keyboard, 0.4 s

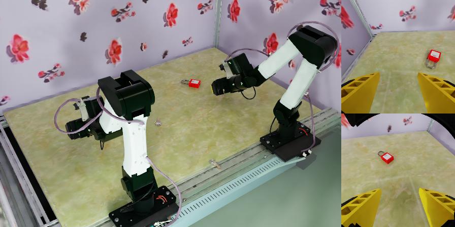R 222 829 1326, -33 59 74, 91 -1 42, 75. L -313 814 1048, -57 45 68, 79 7 61, 75. Camera 900, 0 59 81, 100 0 0

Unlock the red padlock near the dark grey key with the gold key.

R> a10 f1 s47 k6 q2 l3 x32 L> d7 f4 w16 k2 e4 l2 x19
